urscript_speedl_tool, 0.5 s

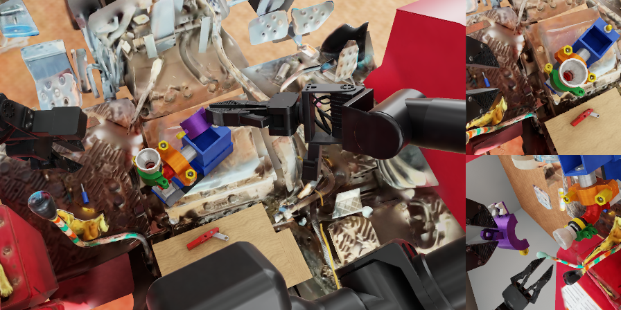R -35 736 447, -94 28 19, -32 -55 -77, 16. L -314 808 389, 23 96 17, -3 18 -98, 28. Camera 1167, 0 90 44, 100 0 0

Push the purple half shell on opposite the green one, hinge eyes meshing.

speedl(in_tool([-0.011, -0.021, 0.028, -0.04, 0.05, 0.72]), a=5) # right
rq_move(255) # right
speedl(in_tool([0.001, 0.000, 0.000, 0.00, 0.00, 0.00]), a=5) # left
rq_move(185) # left
